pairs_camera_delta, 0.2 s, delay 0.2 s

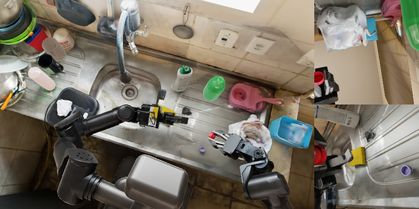R 234 134 977, -60 -25 76, -60 78 -21, 28. L 149 79 1060, 98 15 -11, -10 -11 -99, 106. Camera 1201, -1 -26 -96

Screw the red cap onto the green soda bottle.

R: position x=+13 y=-21 z=-13 rotation rx=-5.7 ry=+8.4 rz=-2.9 grip=-28 | L: position x=+13 y=-21 z=+3 rotation rx=+10.4 ry=-6.2 rz=-3.8 grip=+1
